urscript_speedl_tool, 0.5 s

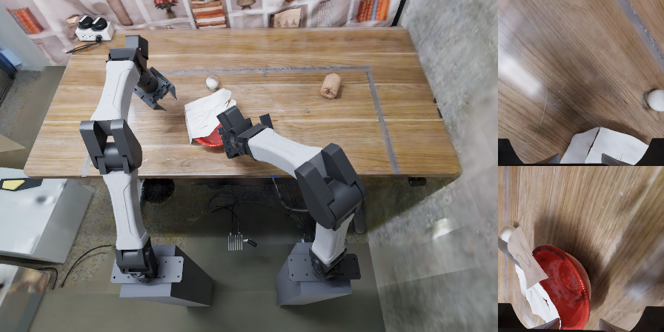R -92 772 495, -17 78 60, 30 62 -72, 46. L -277 748 632, 5 93 36, 66 -30 69, 49. Camera 858, -1 89 46, 100 1 0

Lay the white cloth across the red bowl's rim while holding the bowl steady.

speedl(in_tool([-0.006, 0.018, 0.066, 0.01, 0.00, 0.00]), a=5) # right
rq_move(96) # right
speedl(in_tool([-0.003, -0.003, 0.001, 0.01, -0.01, 0.00]), a=5) # left
rq_move(84) # left
